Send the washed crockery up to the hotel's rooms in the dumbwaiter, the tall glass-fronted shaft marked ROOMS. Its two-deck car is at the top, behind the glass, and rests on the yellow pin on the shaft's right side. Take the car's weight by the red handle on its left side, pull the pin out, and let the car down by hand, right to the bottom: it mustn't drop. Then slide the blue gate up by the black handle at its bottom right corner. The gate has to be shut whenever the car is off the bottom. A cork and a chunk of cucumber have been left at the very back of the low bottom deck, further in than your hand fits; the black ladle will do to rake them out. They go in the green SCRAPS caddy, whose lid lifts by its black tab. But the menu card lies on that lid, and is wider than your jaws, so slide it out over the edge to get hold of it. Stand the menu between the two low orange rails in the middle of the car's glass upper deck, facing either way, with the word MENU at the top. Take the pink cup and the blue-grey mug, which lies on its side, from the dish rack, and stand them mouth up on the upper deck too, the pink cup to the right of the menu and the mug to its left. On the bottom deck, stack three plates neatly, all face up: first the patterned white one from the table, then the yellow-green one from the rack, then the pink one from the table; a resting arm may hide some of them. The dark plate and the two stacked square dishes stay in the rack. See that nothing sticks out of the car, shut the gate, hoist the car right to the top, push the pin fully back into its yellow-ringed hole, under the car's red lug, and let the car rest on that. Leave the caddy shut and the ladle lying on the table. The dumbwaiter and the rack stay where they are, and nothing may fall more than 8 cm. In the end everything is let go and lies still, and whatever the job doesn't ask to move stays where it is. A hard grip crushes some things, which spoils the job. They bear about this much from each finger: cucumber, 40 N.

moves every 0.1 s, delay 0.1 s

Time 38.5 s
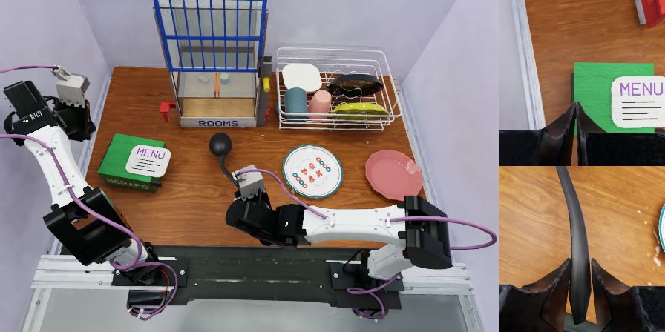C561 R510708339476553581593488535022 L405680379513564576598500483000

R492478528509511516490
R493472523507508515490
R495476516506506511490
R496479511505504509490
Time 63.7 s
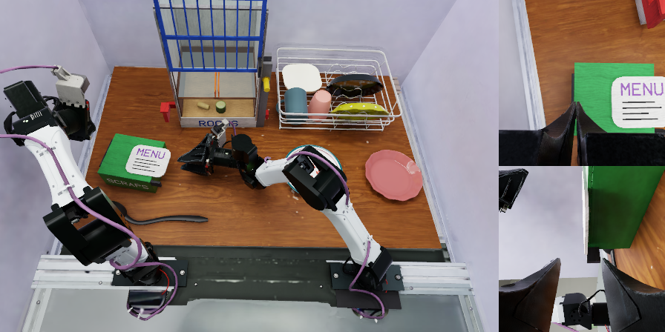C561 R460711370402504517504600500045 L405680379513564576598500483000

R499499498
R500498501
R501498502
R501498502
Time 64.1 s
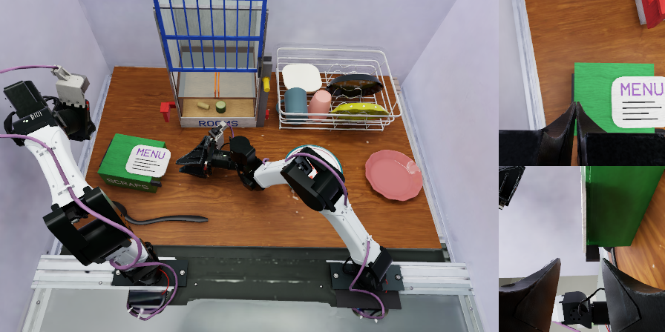C561 R459711369401504516503600499045 L405680379513564576598500483000

R501499502
R501499502
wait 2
R497506500499500499500
R495513500498501497500
R495513500498501497500
R497514500498501497500
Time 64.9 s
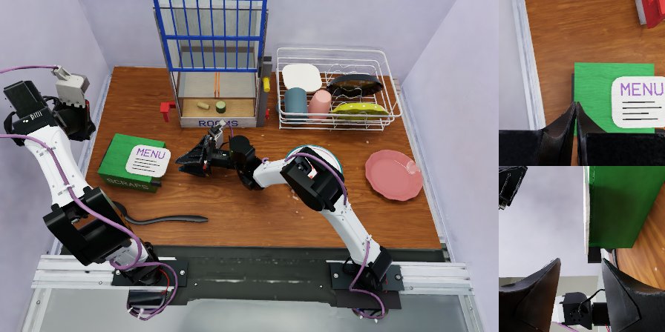C561 R458711369401503516503600500045 L405680379513564576598500483000

R498512498498501497500
R498509498498501497500
R498508498498501497500
R499508499498501497500
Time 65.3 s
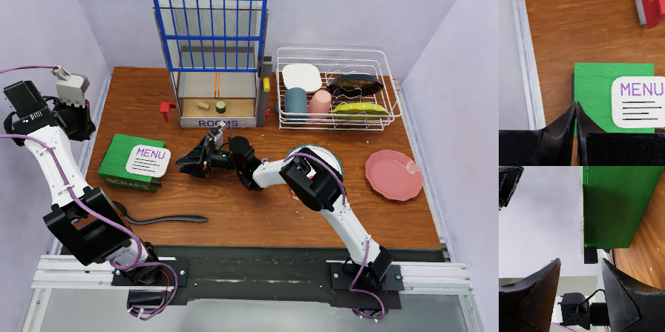C561 R458712369401503516503600499045 L405680379513564576598500483000

R491507502498501498500
R484505506
R474502507
R469502506500500499500
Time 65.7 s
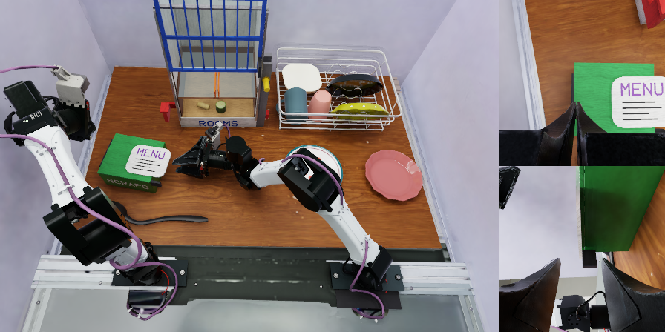C561 R455712370401504515504600499045 L405680379513564576598500483000

R473502504500500499500
R478503503500500500500
R489506503
R496506504
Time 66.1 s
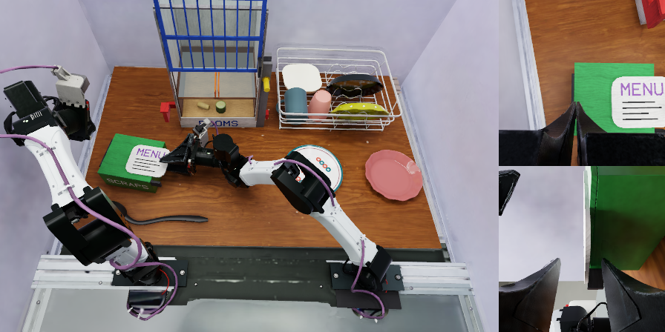C561 R446711370401502514502600501045 L405680379513564576598500483000

R500505504
R500503503
R500502503
R500502503
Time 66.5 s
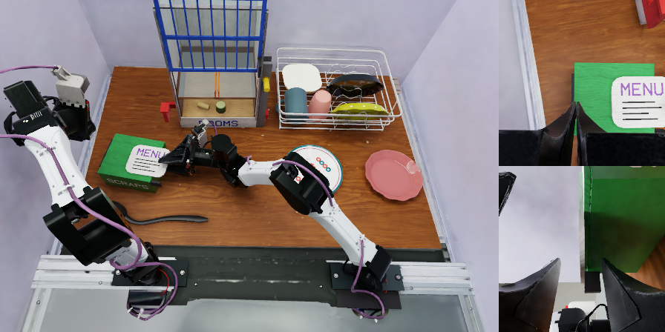C561 R446712370401503514503600500045 L405680379513564576598500483000

R500502502
R501501502
R501501502
hold
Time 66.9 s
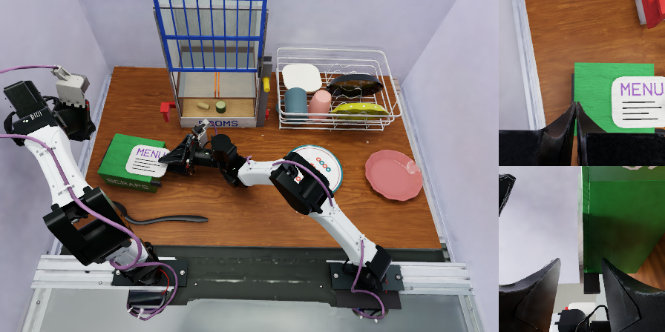C561 R445712371401503515503600500045 L405680379513564576598500483000

hold
R500500501500500500460
R500500500500500500460
R500500500500500500468
hold
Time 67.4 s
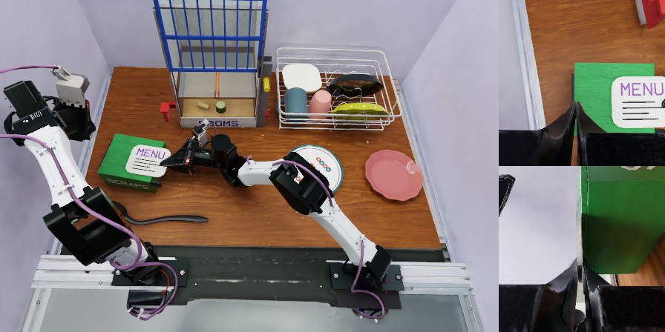C561 R445712371401503515503600500004 L405680379513564576598500483000

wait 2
R503494500500501499497
R505488501500501498497
R511472507506507498497
R517456512512513498497
R527450516522523494497
R533446520530529492497
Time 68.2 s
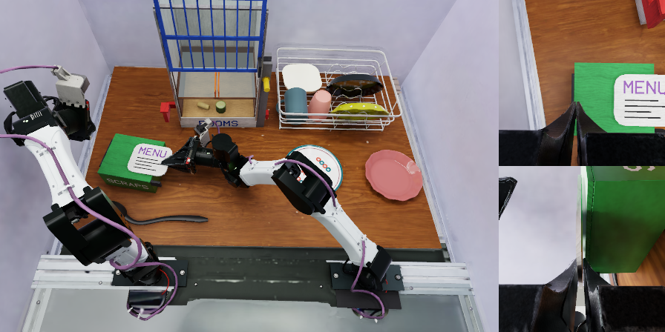C561 R448711372402506520507600502004 L405680379513564576598500483000

R538450519537534488497
R541456519540537484497
R542465514540538479497
R542470511538538474497
